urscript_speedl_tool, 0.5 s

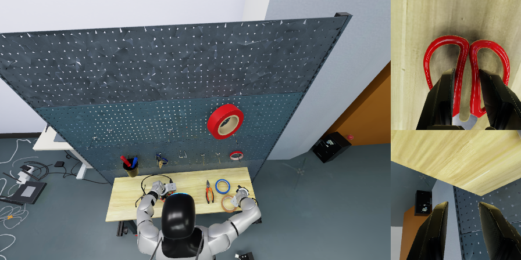R 291 1092 396, 32 81 48, -72 -12 68, 30. L -202 1166 394, 21 98 1, 26 -4 -96, 25. Camera 1198, -1 77 63, 100 1 0

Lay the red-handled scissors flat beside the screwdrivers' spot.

speedl(in_tool([0.000, 0.000, 0.000, 0.00, 0.00, 0.00]), a=5) # right
rq_move(160) # right
speedl(in_tool([0.014, 0.017, 0.002, -0.04, -0.04, 0.73]), a=5) # left
rq_move(255) # left
